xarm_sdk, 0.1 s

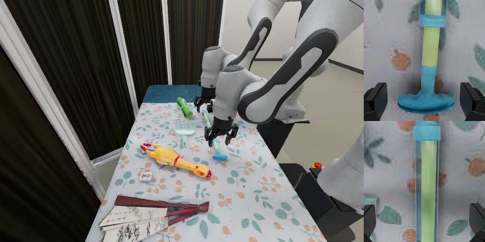R 474 -151 80, 0 3 -100, -99 -14 0, 85. L 442 100 70, 0 0 -100, -98 -19 0, 66. Camera 580 596 550, 4 -81 -59, -100 -5 0
right.set_servo_cartesian([474.3, -151.1, 79.7, -179.8, 1.5, -81.8])
right.set_gripper_position(850)
left.set_servo_cartesian([441.6, 99.5, 70.3, 179.9, 0.0, -79.1])
left.set_gripper_position(657)

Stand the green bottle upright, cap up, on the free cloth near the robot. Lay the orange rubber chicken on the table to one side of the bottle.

right.set_servo_cartesian([492.9, -171.0, 97.5, -180.4, 4.4, -80.3])
right.set_gripper_position(846)
left.set_servo_cartesian([457.6, 107.3, 91.3, 180.1, 0.1, -72.2])
